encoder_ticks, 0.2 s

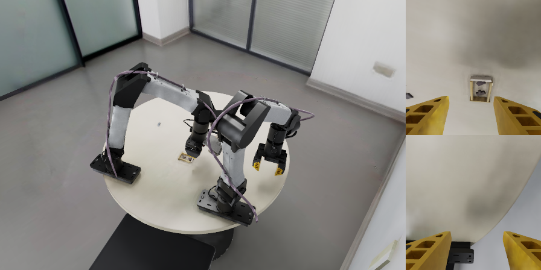R joints -26 86 52 -67 5 -28, 170 -329 76, -19 0 -98, 4 -100 -1, 56. L joints -62 110 78 -64 -8 28, 177 -44 64, 9 16 -98, -100 1 -9, 49. Camera -507 -349 877, 66 27 -70, 38 -93 0
1750,3022,2645,1285,2109,1733,56,1344,3297,2933,1322,1952,2365,49

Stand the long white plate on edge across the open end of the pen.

1750,3022,2645,1285,2109,1733,56,1377,3193,2829,1413,2025,2412,50
